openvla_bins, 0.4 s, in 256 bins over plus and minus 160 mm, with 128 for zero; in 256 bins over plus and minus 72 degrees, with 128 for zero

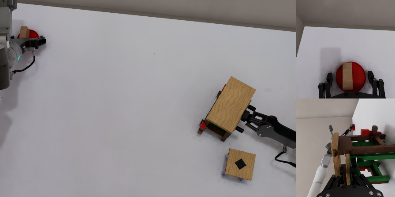R 225 40 936, -88 -45 16, 0 34 94, 13. L -333 -163 1093, -1 -35 94, 100 -1 1, 72. Camera 993, 0 -34 -94

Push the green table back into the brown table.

128 128 128 128 128 128 48 128 128 128 128 128 128 240
